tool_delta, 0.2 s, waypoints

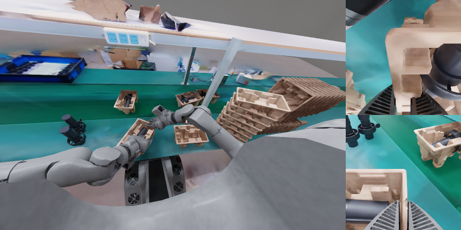R -102 582 395, -68 69 25, 35 1 94, 13. L -80 581 289, 24 72 65, -94 1 34, 26. Base. Head -14 51. Camera 704, 10 76 64, 99 -12 0

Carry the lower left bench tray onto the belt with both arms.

R523530475493500506487 L460505495507499507474 B500500501 E500500
